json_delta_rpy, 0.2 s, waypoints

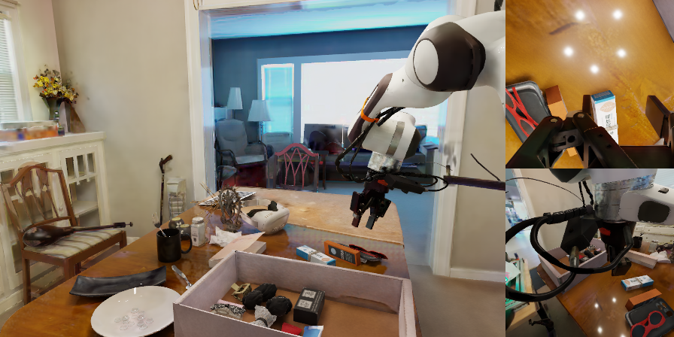R 373 -478 170, 23 18 -96, 55 79 28, 56. Camera 197 548 539, 47 -86 -19, -88 -48 -1

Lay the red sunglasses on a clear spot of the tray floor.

{"arm": {"position": {"x": -6.0, "y": -49.3, "z": -20.9}, "rotation": {"roll": 1.6, "pitch": 1.1, "yaw": 5.0}, "grip": 0.64}}
